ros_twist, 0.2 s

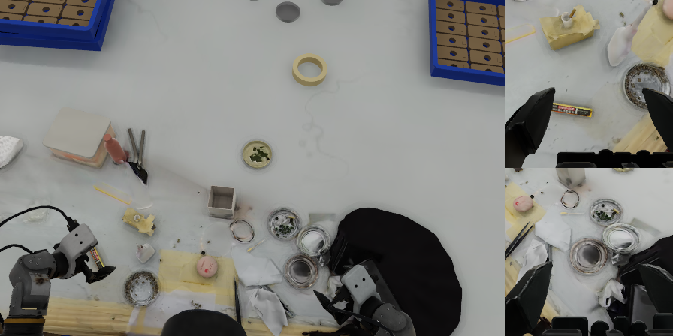R 207 -212 132, 53 55 -65, 69 -72 -5, 82. L 215 298 100, 42 -43 -80, -67 -74 4, 82. Camera 39 -40 1030, 42 2 -91, 11 -99 2

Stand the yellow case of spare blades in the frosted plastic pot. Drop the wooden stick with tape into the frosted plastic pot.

right_twist: {linear: {x: 0.026, y: 0.039, z: -0.026}, angular: {x: -0.09, y: 0.03, z: 0.33}}
right_gripper: {position: 0.077}
left_twist: {linear: {x: -0.010, y: 0.005, z: -0.032}, angular: {x: 0.18, y: 0.16, z: -0.38}}
left_gripper: {position: 0.077}
